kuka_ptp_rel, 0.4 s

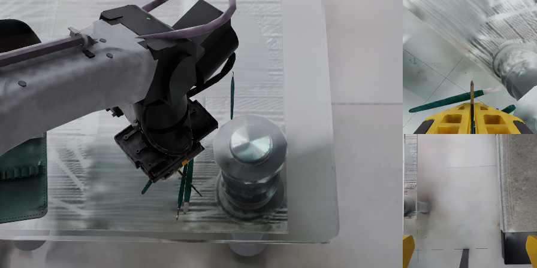R joints -13 77 98 -83 -6 -10, 279 -357 306, 49 0 -87, -2 -100 -1, 94. L joints -37 117 81 -55 1 -78, 294 86 12, -2 1 -100, 66 -75 -2, 1. Camera -5 1 696, 44 7 -89, 3 -100 -6

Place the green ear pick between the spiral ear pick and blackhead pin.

L: PTP_REL {A1 6.49, A2 7.09, A3 20.12, A4 -13.56, A5 -0.22, A6 23.17}
L: GRIP(0.0)
